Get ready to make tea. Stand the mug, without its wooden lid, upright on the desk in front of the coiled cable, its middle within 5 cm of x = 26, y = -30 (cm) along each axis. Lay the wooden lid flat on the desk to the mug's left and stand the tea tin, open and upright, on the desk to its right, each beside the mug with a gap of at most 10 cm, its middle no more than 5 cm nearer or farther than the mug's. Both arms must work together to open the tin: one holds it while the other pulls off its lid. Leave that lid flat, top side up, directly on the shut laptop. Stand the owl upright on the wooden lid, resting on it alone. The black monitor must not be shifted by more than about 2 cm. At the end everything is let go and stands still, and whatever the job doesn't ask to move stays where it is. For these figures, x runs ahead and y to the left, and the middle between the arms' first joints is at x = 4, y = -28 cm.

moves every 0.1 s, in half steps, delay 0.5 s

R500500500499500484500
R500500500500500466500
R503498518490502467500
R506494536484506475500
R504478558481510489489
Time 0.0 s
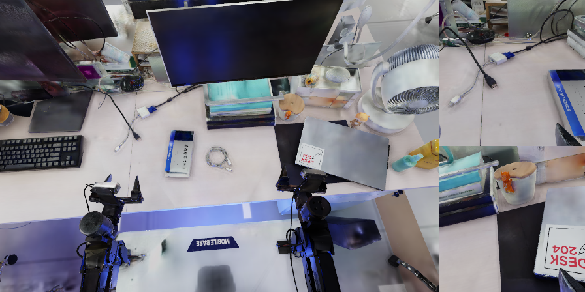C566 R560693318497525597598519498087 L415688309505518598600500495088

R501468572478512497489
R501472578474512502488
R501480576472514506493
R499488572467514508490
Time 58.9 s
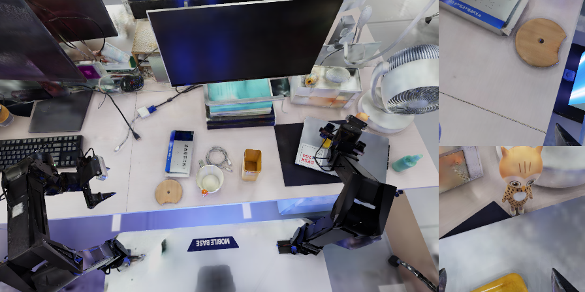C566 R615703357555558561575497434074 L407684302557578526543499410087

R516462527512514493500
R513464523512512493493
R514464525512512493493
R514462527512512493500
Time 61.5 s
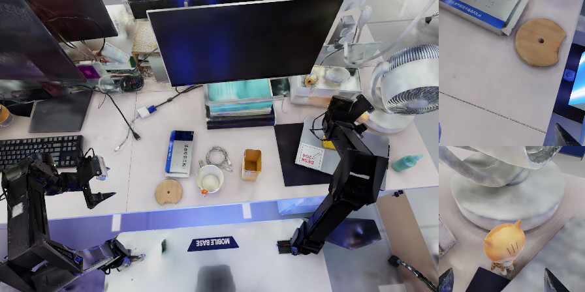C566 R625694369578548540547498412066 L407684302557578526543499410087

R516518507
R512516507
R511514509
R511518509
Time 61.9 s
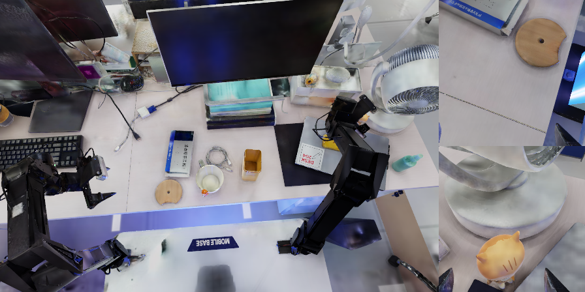C566 R630698371578548541547499412066 L407684302557578526543499410087

R514516507
R514516507
R514516507
R508514504
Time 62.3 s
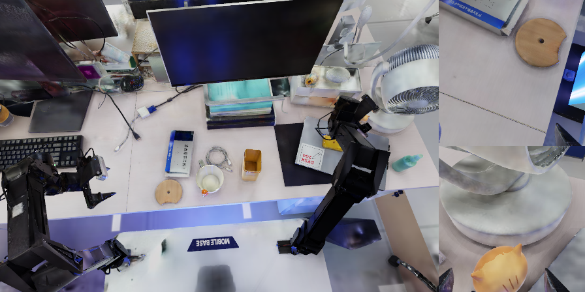C566 R633700373578548540547498412066 L407684302557578526543499410087

R502512502
R500508502
R500510502
R502510502500500502465
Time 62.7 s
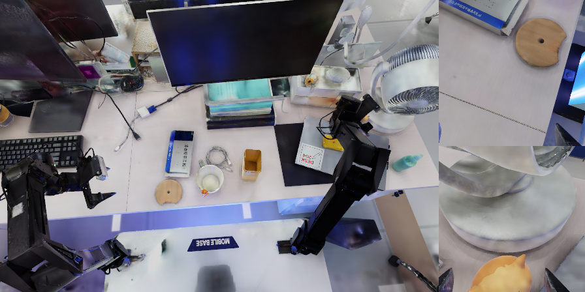C566 R635701374578548540547498412066 L407684302557578526543499410087

R502510500500500502465
R500508500500500500479
R498504500500500500491
R500504500500500500491
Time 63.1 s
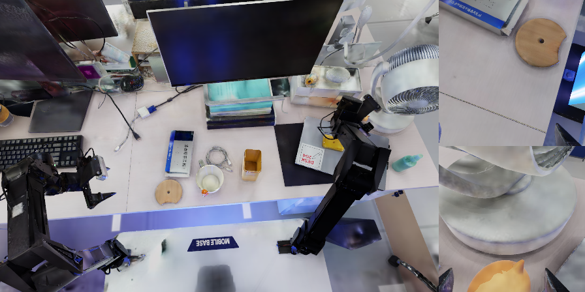C566 R636701374578548540547498412066 L407684302557578526543499410087

R500504498500500500491
R500504498
R498504498
R498504498
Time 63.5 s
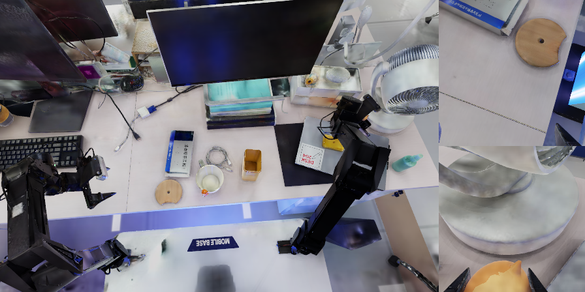C566 R636702374578548540547499412040 L407684302557578526543499410087

R500504498
R500504498
R498504498
R498504500
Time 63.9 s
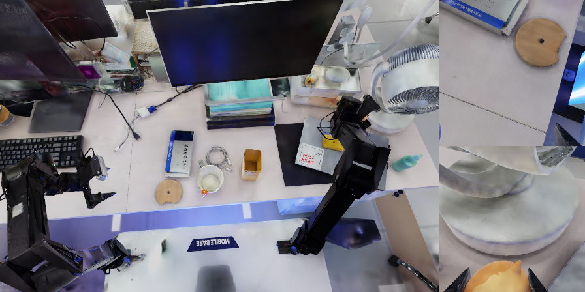C566 R636702374578547541547499412040 L407684302557578526543499410087

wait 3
R500484498
R500466498
R500452498
R502436504
R478426507506496498490
R456426503506492496490
R438434504508486497490
